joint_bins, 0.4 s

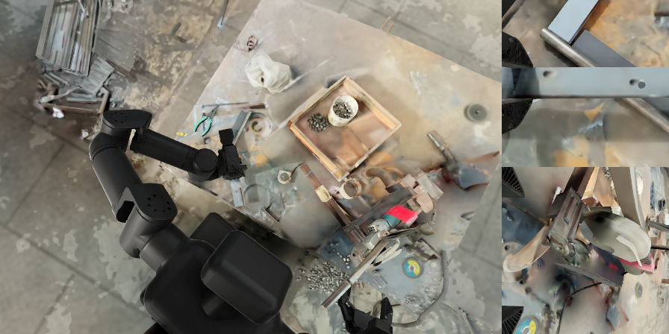R joints 61 -7 -45 -160 -29 41 28, 272 -335 231, 80 20 -56, 24 -97 1, 108. L joints -42 69 -82 -133 147 -29 72, 274 238 55, 0 1 -100, 79 -61 0, 36. Camera 133 33 1273, 17 14 -98, 66 -75 0

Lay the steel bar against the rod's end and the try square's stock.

128 128 128 128 128 128 128 255 147 128 133 107 136 54 118 0
